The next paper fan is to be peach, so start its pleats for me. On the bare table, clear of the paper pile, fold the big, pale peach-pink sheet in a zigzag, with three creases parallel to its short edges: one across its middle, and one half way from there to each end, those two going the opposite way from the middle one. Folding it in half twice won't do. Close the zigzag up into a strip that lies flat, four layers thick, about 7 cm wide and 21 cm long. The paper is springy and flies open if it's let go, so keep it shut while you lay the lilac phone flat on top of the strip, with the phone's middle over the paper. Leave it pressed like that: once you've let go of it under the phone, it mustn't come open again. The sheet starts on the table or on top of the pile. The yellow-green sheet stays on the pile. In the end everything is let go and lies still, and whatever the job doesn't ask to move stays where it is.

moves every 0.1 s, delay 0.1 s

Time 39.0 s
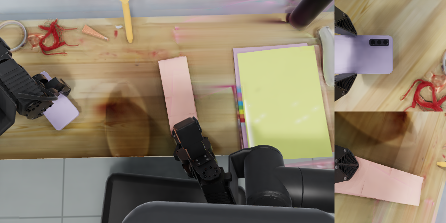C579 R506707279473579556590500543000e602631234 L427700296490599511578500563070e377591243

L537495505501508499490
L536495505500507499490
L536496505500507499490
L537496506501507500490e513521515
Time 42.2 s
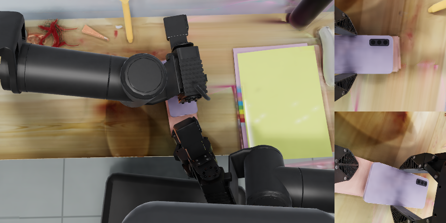C579 R506707279473579556590500543000e602631234 L505700303498599515599500516070e426611285

L500506500
L500510500
L499509500
L500508499
L500507499e504495504
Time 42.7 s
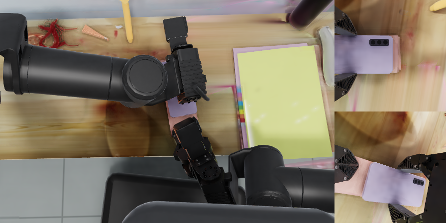C579 R506707279473579556590500543000e602631234 L505703304498599515599500516070e427611285

L500508498e504494504
L499505502
L499506501
L499507500
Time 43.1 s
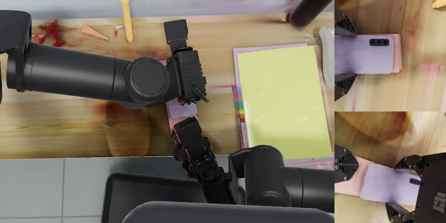C579 R506707279473579556590500543000e602631234 L505706304498599515599500516070e428611286

L500506499
L500503499
hold
hold
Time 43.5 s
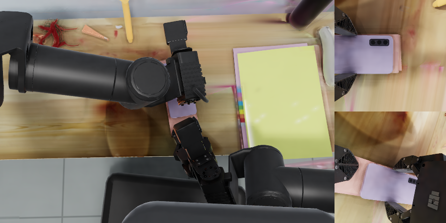C579 R506707279473579556590500543000e602631234 L505707304498599515599500516070e428611285

hold
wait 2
L500501499500501500514
L500501499500501500513
L500500500500500500510
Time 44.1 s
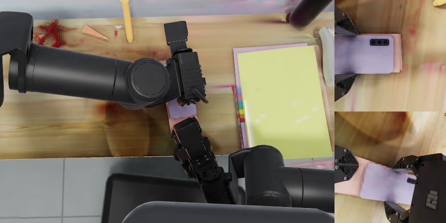C579 R506707279473579556590500543000e602631234 L505707304498599515599500515074e428611285

L500500500500500500505
hold
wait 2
L500499500500500500509
L500498500500500500509
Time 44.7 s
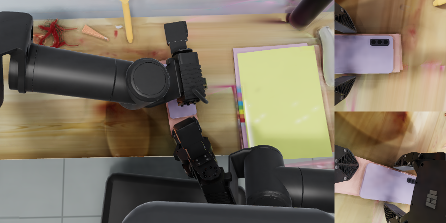C579 R506707279473579556590500543000e603631234 L505707304498599515599500515081e428611285

R500497500 L496484498500500500507
R500494500 L492470496
R500492500 L492463498
R501494501 L496476499
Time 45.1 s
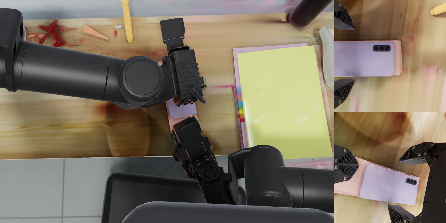C579 R505706279473579556590500543000e603630234 L503700302497599514599500515088e424608285

R506478501 L484475493
R512460499 L469466485e466473494
R516459504 L468468487e465471492
R519468506e521483492 L472476489
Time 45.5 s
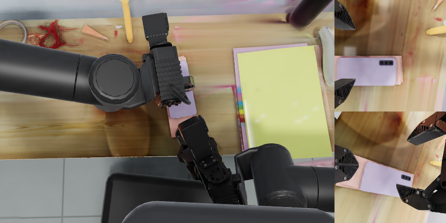C579 R508696278473579555590501543000e607627234 L494689299498599514599500516088e414601284

R520476506e519485490 L474484488
R513483503 L482488491
R512487503 L492494496
R513488504 L499498499e501489504
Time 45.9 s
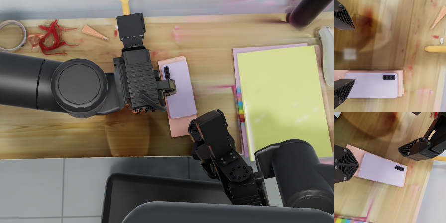C579 R515688279473579555590500543000e613621232 L485683296498599514599500516088e405595280

R513489505 Le504487506
R510491503
R508492503
R507494503
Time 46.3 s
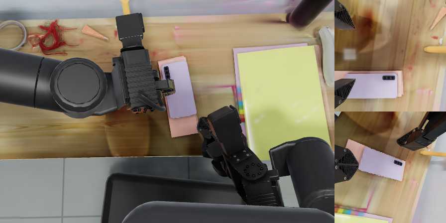C579 R520684280473579556590500543000e617617230 L485683296498599515599500516088e405592281

R506495503
R505495502 Le504489505
R505494502 Le504487506
R505494502
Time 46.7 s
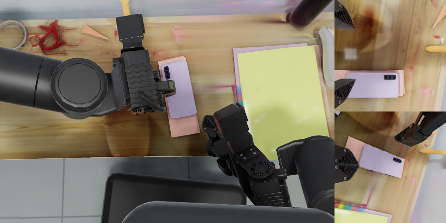C579 R522682281473579556590500543000e619614229 L485682295498599514599499515088e406591282

R504496502
R502498501
hold
hold
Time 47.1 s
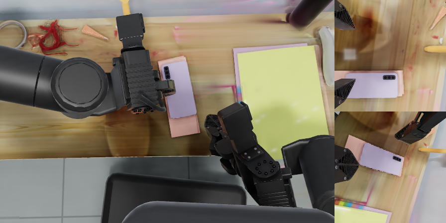C579 R523681281473579556590500543000e620613228 L485682295498599515599500515088e406590282

hold
hold
hold
hold
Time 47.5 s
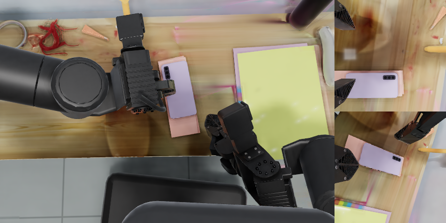C579 R523681281473579556590500543000e620613228 L485682295498599515599500515088e406589282

hold
hold
hold
hold
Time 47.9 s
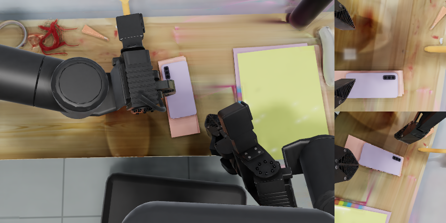C579 R523681281473579556590500543000e620613228 L485682295498599515599500515088e406589282

hold
hold
hold
hold
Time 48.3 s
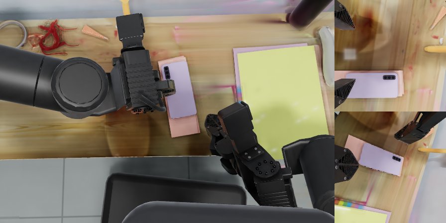C579 R523681281473579556590500543000e620613228 L485682295498599515599500515088e406589282

hold
hold
hold
hold
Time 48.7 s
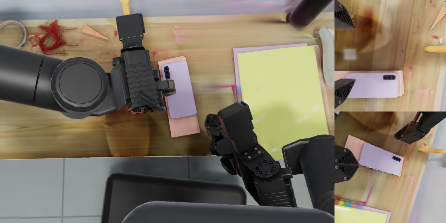C579 R523681281473579556590500543000e620613228 L485682295498599515599500515088e406589282

done
